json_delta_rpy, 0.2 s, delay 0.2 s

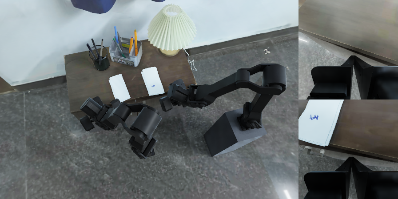R 219 40 -28, 55 21 -80, 23 -97 -10, 0. L 228 388 -29, 55 19 -81, 31 -95 -1, 0. Camera -165 266 900, 39 -11 -91, -26 -97 1

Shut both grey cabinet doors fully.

{"right": {"position": {"x": 3.2, "y": 0.4, "z": -0.4}}, "left": {"position": {"x": 3.4, "y": -0.5, "z": 0.0}}}
